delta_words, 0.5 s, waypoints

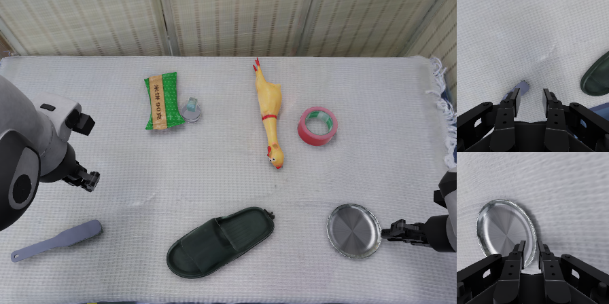R 397 812 121, -43 89 11, 86 45 -25, 16. L -280 614 192, 0 100 0, 94 0 -33, 30. Camera 863, 1 92 38, 100 -1 0

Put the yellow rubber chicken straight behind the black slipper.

R left 68 up 61 away 94 ccw 6 tipright 7 close 1 L right 0
